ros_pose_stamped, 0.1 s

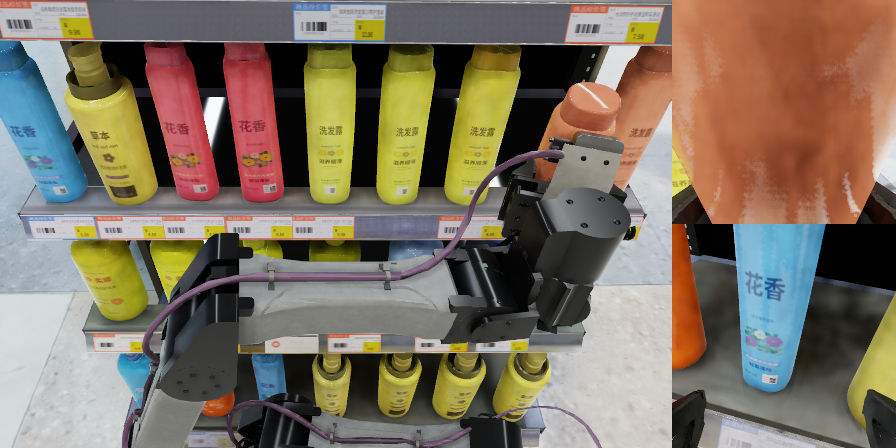R 195 86 -215, 95 19 -26, 23 -97 10, 82. L 214 -263 419, 95 -30 1, -30 -95 0, 59. Camera -247 -8 810, 69 -1 -72, 0 -100 1
right_pose: {position: {x: 0.1951, y: 0.0862, z: -0.2146}, orientation: {x: -0.784, y: -0.123, z: -0.607, w: 0.029}}
right_gripper: {position: 0.0816}
left_pose: {position: {x: 0.2143, y: -0.2634, z: 0.4188}, orientation: {x: 0.697, y: -0.107, z: 0.701, w: 0.106}}
left_gripper: {position: 0.0593}

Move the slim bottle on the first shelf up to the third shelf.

right_pose: {position: {x: 0.1978, y: 0.0949, z: -0.2021}, orientation: {x: -0.777, y: -0.096, z: -0.620, w: 0.048}}
left_pose: {position: {x: 0.2133, y: -0.2612, z: 0.4217}, orientation: {x: 0.695, y: -0.109, z: 0.702, w: 0.111}}
left_gripper: {position: 0.0190}
